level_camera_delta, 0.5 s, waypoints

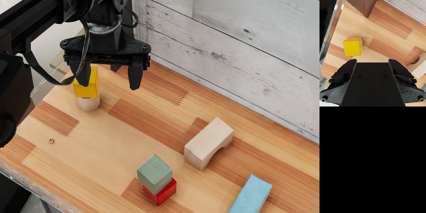R -60 516 387, 2 100 0, 100 -2 -9, 54. Camera 609, 0 83 55, 100 0 0

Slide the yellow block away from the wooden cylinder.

R469508521500492502501
